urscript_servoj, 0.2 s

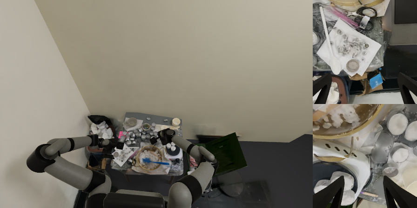R joints -54 35 -68 -91 -26 19 -70, 483 -108 106, 5 -2 -100, 88 48 3, 53. L joints 19 140 17 -139 52 2 -36, 350 232 155, -1 -30 -95, -100 5 -1, 89. Camera -68 -53 1177, 65 2 -76, 6 -100 3
servoj([-0.9435, 0.6059, -1.1806, -1.5875, -0.4519, 0.3281, -1.2295]) # right
rq_move(106) # right
servoj([0.3283, 2.4467, 0.2942, -2.4201, 0.9137, 0.0305, -0.6210]) # left
rq_move(3) # left

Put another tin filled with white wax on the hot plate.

servoj([-0.9666, 0.5129, -1.1797, -1.4671, -0.5922, -0.0167, -1.2218]) # right
rq_move(103) # right
rq_move(0) # left
